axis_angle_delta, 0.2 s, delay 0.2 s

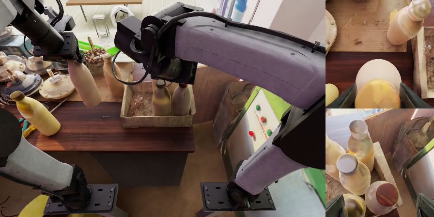R 288 -66 261, 67 -31 -68, -33 -94 10, 73. L 347 269 270, 45 -1 -89, -1 -100 0, 43. Camera -97 -19 568, 62 0 -78, -1 -100 -2

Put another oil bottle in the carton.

right position: 0.6 -9.7 1.7; rotation: 0.18 0.78 0.60 22.8; gripper: 7.4
left position: 0.6 -11.8 4.6; rotation: -0.52 -0.67 0.53 4.5; gripper: 0.0
